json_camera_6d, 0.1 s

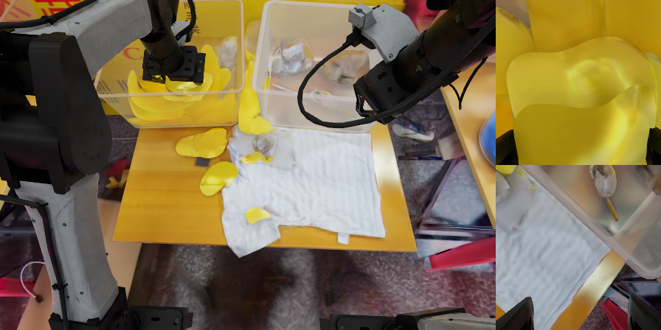R 199 -103 420, -3 12 99, 81 -58 9, 64. L -156 -201 649, 2 15 99, 100 6 -3, 83. Camera 551, -2 -45 -89
{"right": {"position": [0.199, -0.103, 0.420], "rotation": [-0.585, -0.807, 0.076, 0.810, -0.579, 0.091], "gripper": 0.064}, "left": {"position": [-0.156, -0.201, 0.649], "rotation": [0.061, -0.988, 0.144, 0.998, 0.058, -0.029], "gripper": 0.083}}

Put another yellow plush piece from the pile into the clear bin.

{"right": {"position": [0.199, -0.103, 0.420], "rotation": [-0.585, -0.808, 0.078, 0.811, -0.578, 0.093], "gripper": 0.065}, "left": {"position": [-0.156, -0.198, 0.655], "rotation": [0.054, -0.987, 0.150, 0.998, 0.051, -0.027], "gripper": 0.098}}
